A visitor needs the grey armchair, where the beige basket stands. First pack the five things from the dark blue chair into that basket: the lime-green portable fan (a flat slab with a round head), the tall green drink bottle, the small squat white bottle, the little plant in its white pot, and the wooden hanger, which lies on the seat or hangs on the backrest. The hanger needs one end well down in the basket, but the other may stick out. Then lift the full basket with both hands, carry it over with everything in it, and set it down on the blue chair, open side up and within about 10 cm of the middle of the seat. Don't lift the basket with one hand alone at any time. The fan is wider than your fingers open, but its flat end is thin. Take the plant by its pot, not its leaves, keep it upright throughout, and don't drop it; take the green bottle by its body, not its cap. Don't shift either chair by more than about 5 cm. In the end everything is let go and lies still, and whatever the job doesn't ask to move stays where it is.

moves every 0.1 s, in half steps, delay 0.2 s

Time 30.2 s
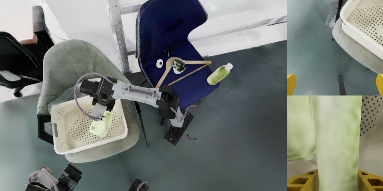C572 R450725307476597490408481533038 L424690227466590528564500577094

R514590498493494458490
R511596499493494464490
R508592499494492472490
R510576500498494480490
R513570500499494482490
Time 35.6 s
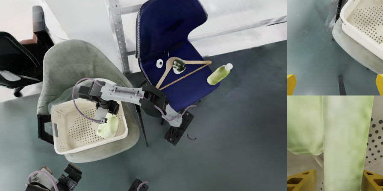C572 R456740306506598484405510529048 L424690227466590528564500577094

R559352576487554554500
R590360586482564557500
R603374583478568556500
R608406582475570554510
R612428585476574552510
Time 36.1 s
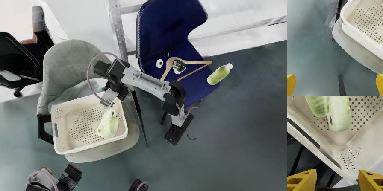C572 R468717321479596481416492554048 L424690227466590528564500577094

R613464586477578548513
R612490587479582542509
R613518580477584538512
R613532576477586535508
R618540564476588537508
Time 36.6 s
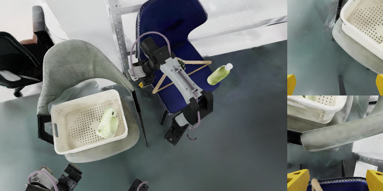C572 R494713343445583493461482590068 L424690227466590528564500577094

R621542557477588541505
R627544543478588544500
R630546533481588546500
R633544517491588544500
R635540508497588542500
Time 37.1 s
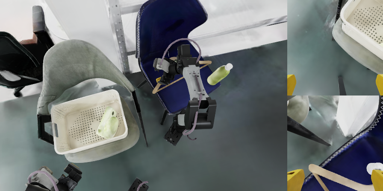C572 R523728358434572522524493597078 L424690227466590528564500577094

R636536494507586536500
R641536485513584531500
R625536482514574527500
R609534485515566523500
R563524505511544519500
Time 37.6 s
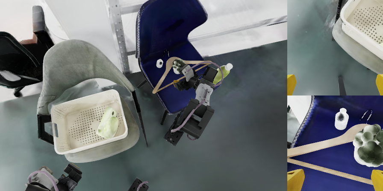C572 R555743359449559562577499564078 L424690227466590528564500577094

R525520517503526518500
R505506517500514516500
R501496508499510514500
R502490507500506510500
R504488508501504506500
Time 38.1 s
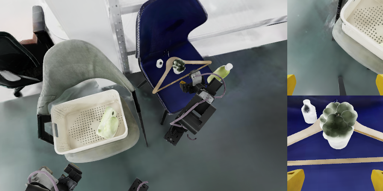C572 R566750360462552577590500544078 L424690227466590528564500577094

R504488508
R504486508
R504486508
R504486508
R504486508
R504486508
R504486508
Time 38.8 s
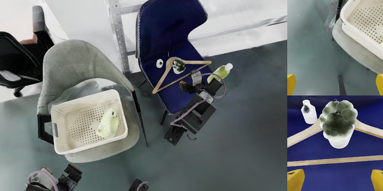C572 R566750360462552577590503542078 L424690227466590528564500577094

R504486508
R504486508
R507486508505500497500
R505488507505500497500
R505490507
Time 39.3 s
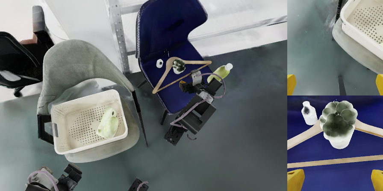C572 R566750360462552577591506541078 L424690227466590528564500577094

R505490507
R503492505
R503492505
R494512523501500498500
R483534543498500499500
R473550566495504503500
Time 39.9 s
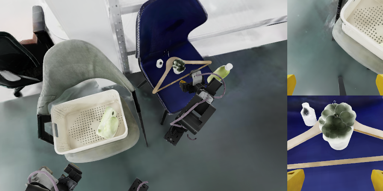C572 R566749362463550578591503542078 L424690227466590528564500577094

R471558577491508505500
R472562570488510508500
R478562562485512509500
R488550557488512506500
R490542551492510504500
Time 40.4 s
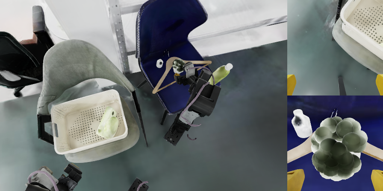C572 R559755376460547579589498546078 L424690227466590528564500577094

R496532540494510501500
R498528532494508501500
R502520517496506499500
R503514505
R504510501
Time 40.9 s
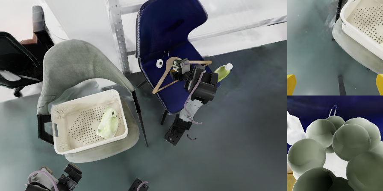C572 R555762385461549578590503543078 L424690227466590528564500577094

R506510499
R504512498
R504512498
R505512497
R504512498
R504510498
R504512498
R504512498
R504512498
R504512498
R504512498
R504510498
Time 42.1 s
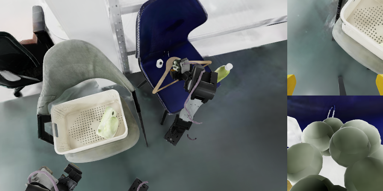C572 R555762386462549578591503542078 L424690227466590528564500577094

R504506498
hold
hold
hold
R501502498499500502460
R501502498499500502460
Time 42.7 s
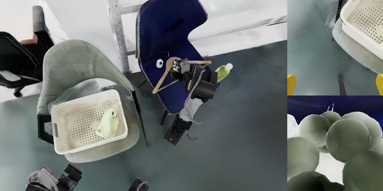C572 R555764386463550578591503542078 L424690227466590528564500577094

R501502498500500500460
R501500498500500500460
R501502498499500502460
hold
hold
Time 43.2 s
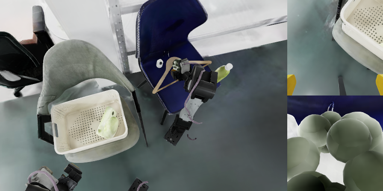C572 R555764386463550578591503542066 L424690227466590528564500577094

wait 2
R506462502504498498490
R509422505511498496490
R490386497517488495490
R476360498523480493490
R436354484522462495490
R402354472522446495490
R368362463524432496490
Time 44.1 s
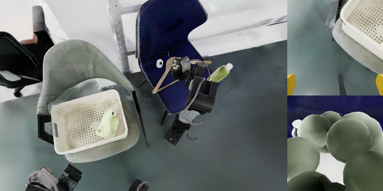C572 R552752382459553574589506545066 L424690227466590528564500577094

R353370459527424499490
R351374452526422500490
R353376443524424502490
R361368437526428503490
R367364432526432506490
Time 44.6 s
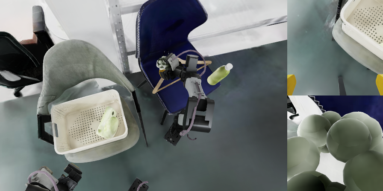C572 R526733371431552550562508578066 L424690227466590528564500577094

R382356423525438507490
R394352415522444508490
R403354407519452508490
R408356403514456508490
R398390400508450506490
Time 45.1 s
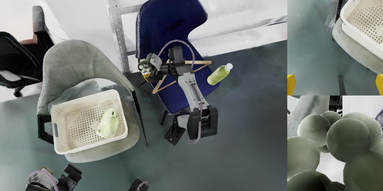C572 R500712354416551518525506597066 L424690227466590528564500577094

R388420403503444505490
R378456397502436504490
R374480391503430505490
R374490386507428511490
R374492386510428516490
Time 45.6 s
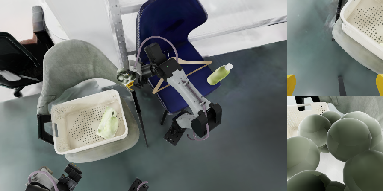C572 R476697333415551485485505599066 L424690227466590528564500577094

R381500383507432516490
R386506377506434515490
R394514374504438514490
R395518372503444515490
R392530382501456511490
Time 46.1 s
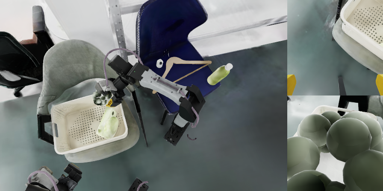C572 R450704308431550448442504581066 L424690227466590528564500577094

R389538393499468507490
R384546404499480504490
R381550412499488502490
R382558420
R381564425
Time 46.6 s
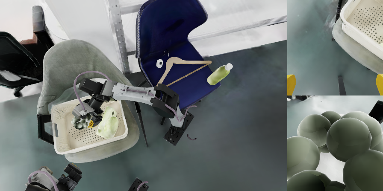C572 R426716284446549432422501563066 L424690227466590528564500577094

R404576441
R424584454
R462596477497504495490
R489606491498502493490
R503594497498502493490
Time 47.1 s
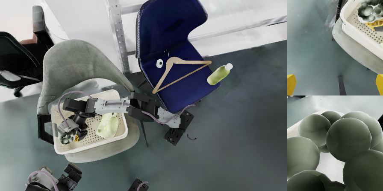C572 R406737271447549431421501561066 L424690227466590528564500577094

R508590496498500493490
R507572498
R505556497
R505530497
R505516497
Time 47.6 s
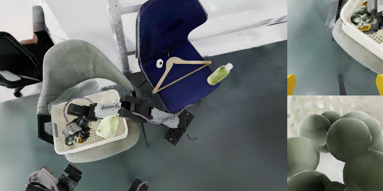C572 R405754271448550431422503562066 L424690227466590528564500577094

R508516496
R508516496
R508516496
R508516496
R508516496
R508514496
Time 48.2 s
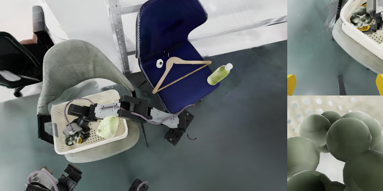C572 R404755271447550431422502562066 L424690227466590528564500577094

R507514498
R507512498
R507512498
R507514498
R507512498
R507512498
R507514498
R507512498
R507512498
R507512498
R507512498501500496516
R507512498501500496516
R507512498501500496514
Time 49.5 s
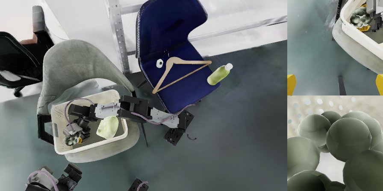C572 R405755271447549431421502562066 L424690227466590528564500577094

hold
R496492499
R496490499
R512460520501498506500
R529430541501498508500
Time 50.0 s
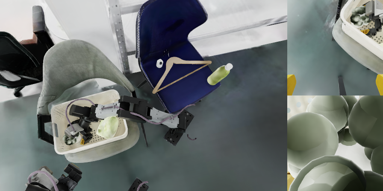C572 R406758271449551431422505562081 L424690227466590528564500577094

R527366550502496514500
R510290557501498527500
R510258570512504533500
R520260578523510532500
R556304594535516520500
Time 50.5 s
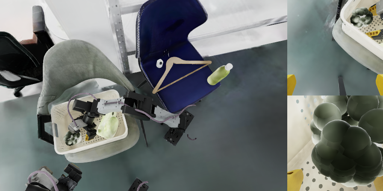C572 R414750276453555431423513562081 L424690227466590528564500577094

R579350610542524511500
R590374624549528506500
R601390630554532503500
R603390634558534501500
R603386637560536502500
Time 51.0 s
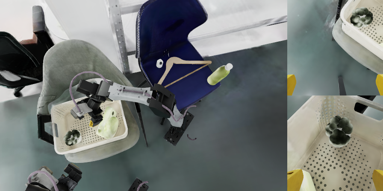C572 R430721293447567448431502573081 L424690227466590528564500577094

R609392639561538500500
R611394640560542499500
R623404637557546492505
R630412635556548491505
R639434630549554483500
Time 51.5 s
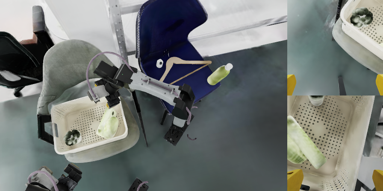C572 R453708317448584484450485585082 L424690227466590528564500577094

R647454626543560478500
R655470620538562472500
R660480613536564468500
R665502604528562459500
R666518600522560451500
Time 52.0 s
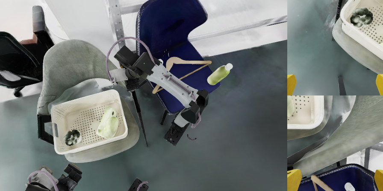C572 R481703341466592520477471593086 L424690227466590528564500577094

R669532587513556446500
R669544580506554441500
R669554564499550435500
R669556554494546431500
R674552542490538430500
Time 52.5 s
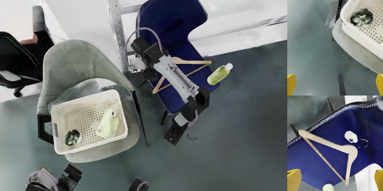C572 R513712358509595529502471596086 L424690227466590528564500577094

R676548536484530428500
R679542526478522426500
R679540520473518425500
R681536515471514425500
R681532515469510424500
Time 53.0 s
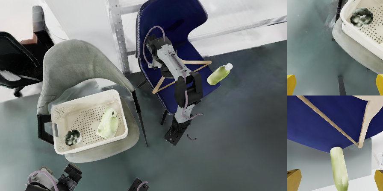C572 R547728365555583505516483597086 L424690227466590528564500577094

R667526516474506427500
R651520519480504432500
R621506515489500450500
R598498512496496463500
R561484510499494476500
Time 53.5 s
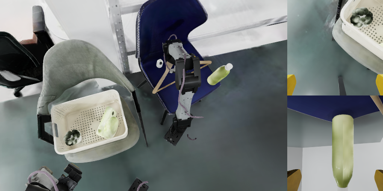C572 R579740365583553481524498597086 L424690227466590528564500577094

R535478508497494482500
R519480508497494487500
R515484507499496492500
R513484506498496493500
R515486504499496494500
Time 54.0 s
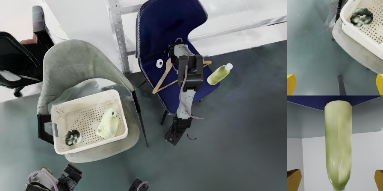C572 R588741366588544481523495597086 L424690227466590528564500577094

R515486504501498493500
R513484503501498493500
R513484503501498493500
R513484503501498493500
R513484503501498493500
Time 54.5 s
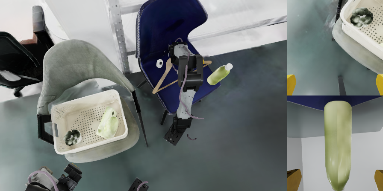C572 R588741366588543482522496597086 L424690227466590528564500577094

R513484503501498493500
R513484503501498493500
R512486502
R509488502
R504492501
R502494501
R500496500
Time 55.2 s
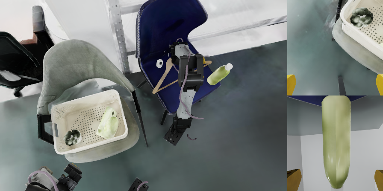C572 R589740367590541482521495598086 L424690227466590528564500577094

R500496500
R500496500
R500496500
R500496500
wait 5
R523498493
R547498486504500501500
R570506480
R580514477492496501500
R575526481483494502500
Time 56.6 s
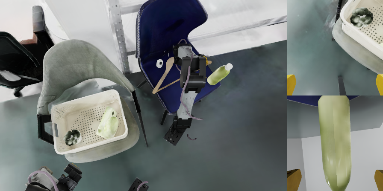C572 R595740366589542483523490597086 L424690227466590528564500577094

R568532480476492501500
R554530484475492503500
R545526485478492502500
R534520489480494502500
R528516491483494502500
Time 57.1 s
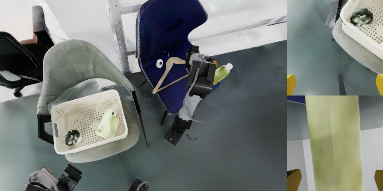C572 R610747363589543483524489597086 L424690227466590528564500577094

R514512496489494501500
R504508498490496502500
R498506499493498502500
hold
hold
